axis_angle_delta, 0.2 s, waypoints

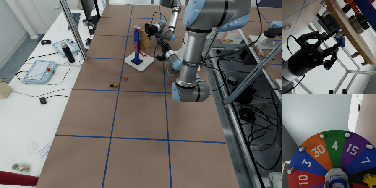R 404 -43 231, 60 80 2, -5 6 -100, 33. L 279 34 281, 49 -85 20, 60 50 63, 18. Camera 383 1114 1006, 2 -57 -82, -100 -4 0

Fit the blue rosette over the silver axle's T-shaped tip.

right position: 0.4 0.4 0.1; rotation: 0.31 0.71 -0.63 0.1; gripper: 0.0
left gripper: 1.8
